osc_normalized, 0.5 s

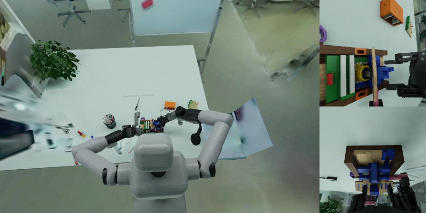R 435 -14 77, 3 71 -71, -100 6 2, 41. L 371 10 48, 18 -69 -70, -3 -71 70, 11. Camera -170 4 1345, 51 -3 -86, -6 -100 0

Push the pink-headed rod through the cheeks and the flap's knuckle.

[-0.006, 0.003, 0.001, 0.000, 0.000, 0.000, -0.19, -0.002, -0.002, 0.000, -0.003, 0.002, -0.002, 0.04]
